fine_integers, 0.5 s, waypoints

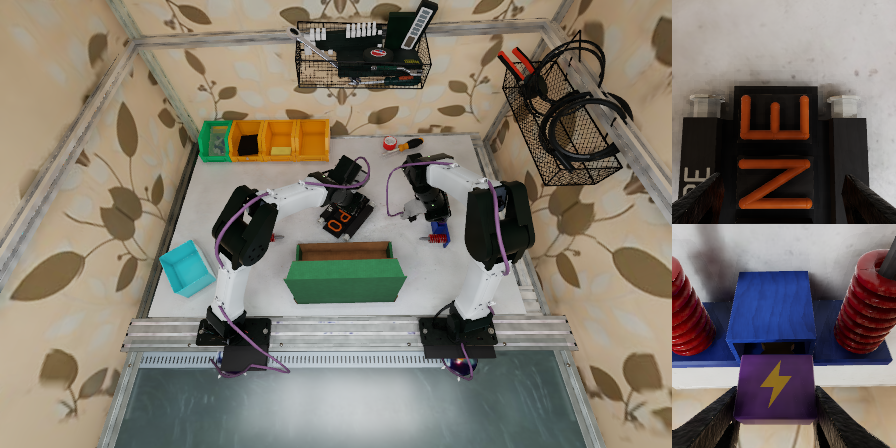R 331 -307 85, 1 -51 -86, 100 0 1, 35. L 405 -32 66, 41 -33 -85, -61 -79 1, 62. Camera -114 -4 840, 49 3 -87, 0 -100 -4
33078,-30675,8450,19165,19091,-5169,3494,40487,-3193,6582,27054,-9243,7601,6221

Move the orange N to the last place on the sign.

32877,-30808,8433,19141,19116,-5358,2807,40124,-2707,6350,27325,-9395,7314,6254
